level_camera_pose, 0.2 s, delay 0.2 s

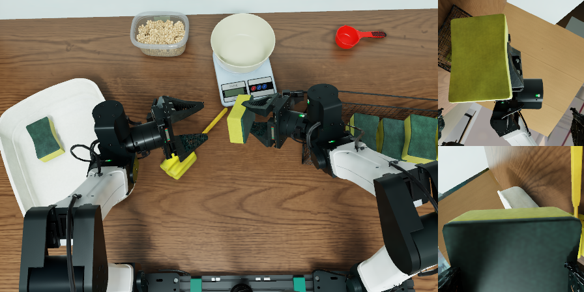R 37 768 355, -87 32 38, 9 86 -50, 56. L -70 717 316, 93 12 33, -3 -91 42, 82. Camera 915, -4 94 34, 100 4 0
R509692339413532538509586450056 L482679329593512533497409542082

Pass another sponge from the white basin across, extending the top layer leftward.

R528683339421553532540583461052 L452685325565532568525405521090
